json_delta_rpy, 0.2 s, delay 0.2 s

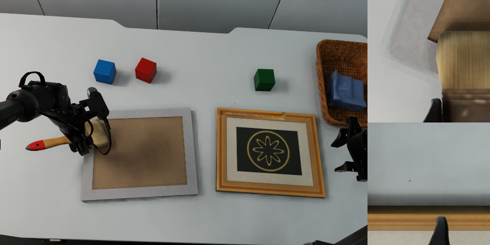R 274 -462 66, 0 16 -99, -100 5 1, 63. L 323 226 58, 2 -5 -100, -88 -47 1, 74. Camera 3 1 852, 42 -5 -91, 0 -100 6

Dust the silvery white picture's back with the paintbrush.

{"left": {"position": {"x": 5.0, "y": -46.3, "z": -0.7}, "grip": 0.33}}
